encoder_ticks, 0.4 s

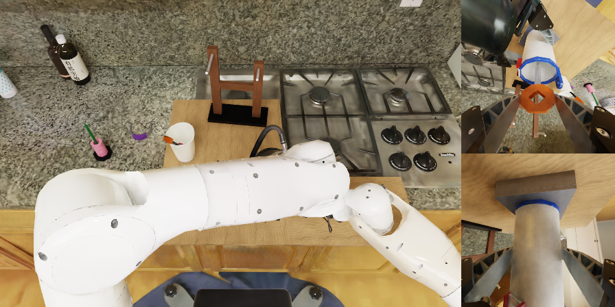R joints 118 16 -126 -123 -117 -23 -27, 414 -36 115, 39 82 -42, -90 43 0, 75. L joints -65 -94 28 -97 -30 12 -74, 419 -35 231, 59 26 -76, -39 92 2, 51. Camera -3 -2 877, 57 4 -82, 3 -100 -3
3394,2228,611,652,722,1782,1740,75,1313,983,2367,945,1707,2189,1207,51

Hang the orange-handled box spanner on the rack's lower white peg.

3394,2228,611,652,722,1782,1740,34,1253,986,2370,1031,1667,2087,1153,10
